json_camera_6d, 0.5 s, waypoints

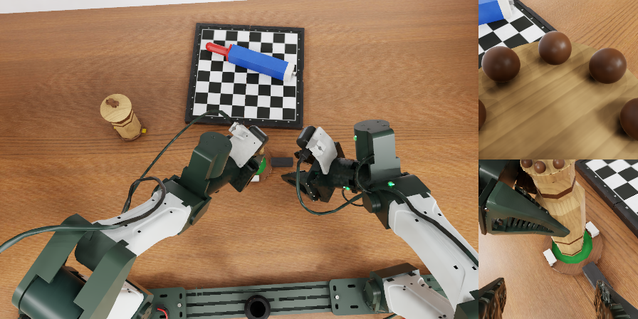R 110 15 805, -75 -10 65, 50 -74 46, 59. L 29 -19 857, 58 -36 73, 71 67 -23, 46. Camera 895, -1 -33 -94
{"right": {"position": [0.110, 0.015, 0.805], "rotation": [-0.431, -0.666, -0.609, 0.495, -0.739, 0.457], "gripper": 0.059}, "left": {"position": [0.029, -0.019, 0.857], "rotation": [0.400, -0.650, -0.646, 0.708, 0.667, -0.233], "gripper": 0.046}}

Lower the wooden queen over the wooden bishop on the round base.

{"right": {"position": [0.110, 0.015, 0.806], "rotation": [-0.431, -0.667, -0.608, 0.496, -0.738, 0.458], "gripper": 0.059}, "left": {"position": [0.029, -0.016, 0.867], "rotation": [0.394, -0.656, -0.643, 0.713, 0.660, -0.236], "gripper": 0.000}}
